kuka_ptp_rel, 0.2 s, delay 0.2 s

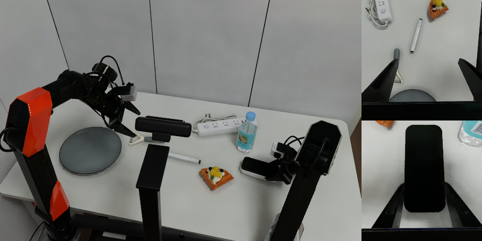R joints -18 115 -67 47 47 -104, 305 -314 23, 12 70 -70, 99 -16 1, 57. L joints -22 91 -85 52 -38 50, 255 139 212, 14 -71 -69, -98 -18 -1, 93. Camera -412 -166 945, 69 16 -71, 22 -98 -1

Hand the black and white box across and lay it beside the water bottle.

R: PTP_REL {A1 -0.10, A2 -0.28, A3 0.02, A4 -0.06, A5 0.37, A6 0.14}
R: GRIP(16.4)
L: GRIP(94.0)
